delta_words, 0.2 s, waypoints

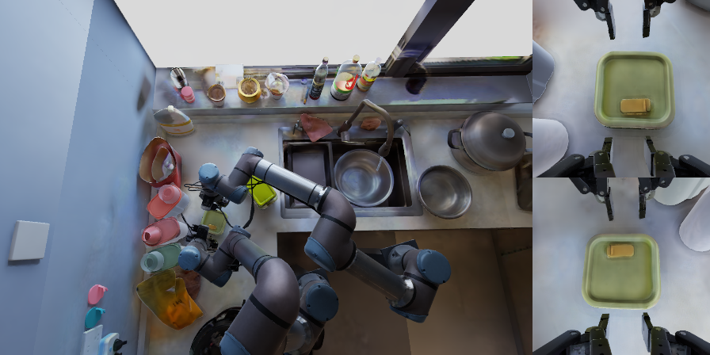R -239 1256 186, -7 97 -25, -96 0 27, 39. L -281 1259 36, -4 96 26, 96 12 -27, 38. Camera 1339, 0 97 25, 100 0 0

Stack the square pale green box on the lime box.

R right 5 down 23 away 1 tipaway 0 open 1 L right 4 down 22 away 3 tipaway 0 open 1
